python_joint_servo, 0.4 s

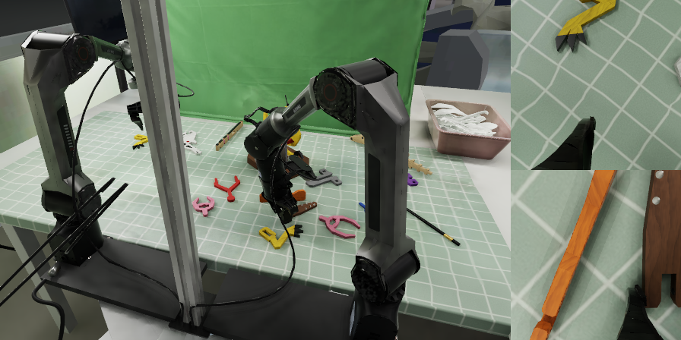R joints 53 106 -56 -22 48 115, 224 -89 13, 18 -17 -97, -71 -70 -1, 38. L joints -1 97 -70 22 48 -53, 398 350 121, 36 28 -89, 61 -79 0, 82. Camera -390 -207 531, 81 25 -54, 29 -96 0
right.servo_j([0.930, 1.842, -0.980, -0.388, 0.843, 2.003])
right.gripper.move(0.038)
left.servo_j([-0.019, 1.693, -1.228, 0.376, 0.839, -0.925])
left.gripper.move(0.082)

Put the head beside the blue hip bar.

right.gripper.move(0.037)
left.servo_j([-0.160, 1.901, -1.344, 0.634, 0.875, -1.357])
left.gripper.move(0.083)
